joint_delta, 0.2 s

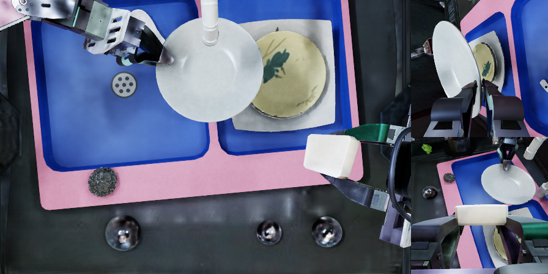R joints 24 -35 19 -32 66 41, -28 -156 361, 19 74 -64, 97 -24 1, 35. L joints 35 -8 32 -64 43 -3, 116 58 206, -22 -80 -56, 10 55 -83, 5. Camera -2 0 859, -1 -1 -100, 0 -100 1

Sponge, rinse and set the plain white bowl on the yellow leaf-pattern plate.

R500500500500500500465 L507518460570507448495
